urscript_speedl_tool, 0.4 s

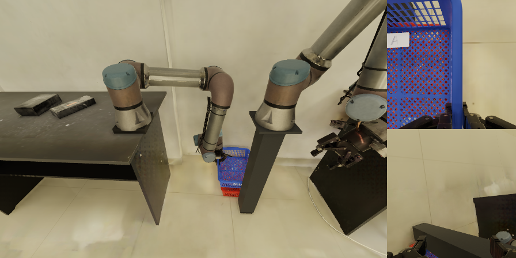R 475 471 408, -58 81 3, -79 -58 23, 87. L 157 913 792, 9 100 -2, -99 9 9, 15. Camera 1115, -2 59 81, 100 3 0

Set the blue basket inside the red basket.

speedl(in_tool([0.034, 0.008, 0.035, -0.06, 0.01, 0.05]), a=5) # right
rq_move(0) # right
speedl(in_tool([-0.002, -0.033, 0.026, 0.00, 0.00, 0.00]), a=5) # left
rq_move(255) # left
